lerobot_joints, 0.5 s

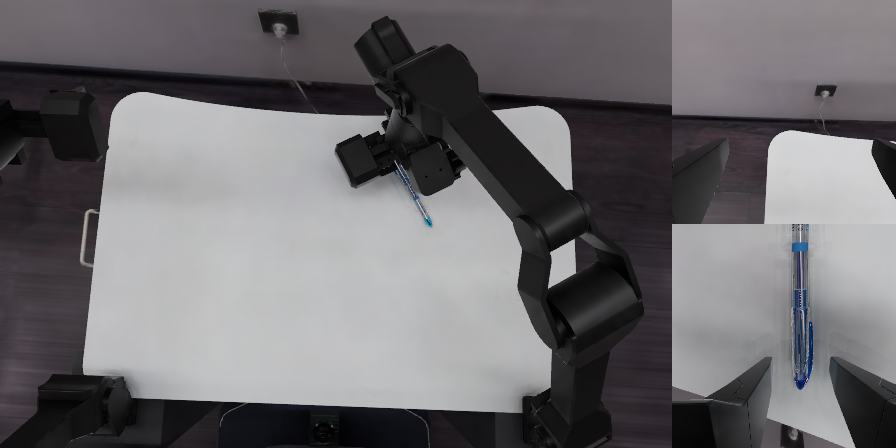R joints 30 127 105 -68 0 -178, 372 -90 40, 0 1 -100, -47 88 0, 34. L joints 0 72 78 -49 -1 1, 352 312 261, 73 1 -68, 0 -100 -1, 86. Camera 148 -6 751, 16 1 -99, 4 -100 0
{"right_j1.pos": 30.2, "right_j2.pos": 127.2, "right_j3.pos": 105.0, "right_j4.pos": -67.5, "right_j5.pos": -0.3, "right_j6.pos": -177.6, "right_grip.pos": 40, "left_j1.pos": 0.2, "left_j2.pos": 72.0, "left_j3.pos": 77.5, "left_j4.pos": -48.6, "left_j5.pos": -0.7, "left_j6.pos": 0.6, "left_grip.pos": 100}

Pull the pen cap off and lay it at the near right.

{"right_j1.pos": 30.4, "right_j2.pos": 129.0, "right_j3.pos": 101.3, "right_j4.pos": -62.0, "right_j5.pos": 0.0, "right_j6.pos": -177.5, "right_grip.pos": 40, "left_j1.pos": 0.2, "left_j2.pos": 72.0, "left_j3.pos": 77.5, "left_j4.pos": -48.6, "left_j5.pos": -0.7, "left_j6.pos": 0.6, "left_grip.pos": 100}
